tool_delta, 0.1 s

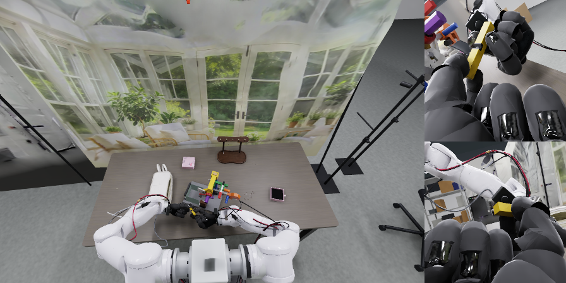R -125 1120 408, -72 -45 52, 69 -40 61, 7, tips -9 -142 202, -1 -148 191, -10 -118 108, 4 -116 106, 15 -113 97. L -137 1129 443, 85 -53 3, 53 84 -8, 7, tips -5 148 194, 0 150 177, -8 128 111, 4 125 96, 20 119 86. Camera 1268, -1 76 65, 100 1 0

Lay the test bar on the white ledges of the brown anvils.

R501501501500496500493t500500500i500500500m500500500r500500500l500500500 L500500500500500500493t500500500i500500500m500500500
